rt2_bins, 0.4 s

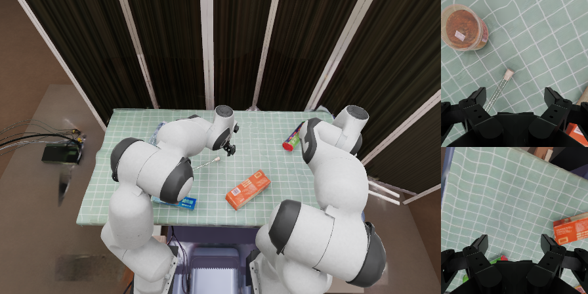R 398 -423 276, 0 0 -100, -39 92 0, 78. L 509 -1 128, 4 2 -100, -47 -88 -4, 85. Camera -113 -8 1181, 52 1 -85, 6 -100 2

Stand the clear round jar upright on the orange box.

0 128 128 128 128 128 128 21 159 149 128 127 128 144 0
